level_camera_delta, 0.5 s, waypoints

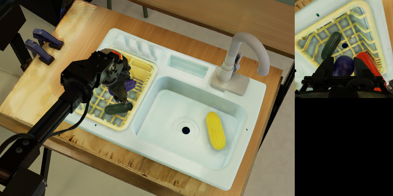R -70 715 387, 6 97 22, -60 -14 79, 34. Camera 830, 0 89 45, 100 0 0

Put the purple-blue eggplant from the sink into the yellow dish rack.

R481528513501495499466
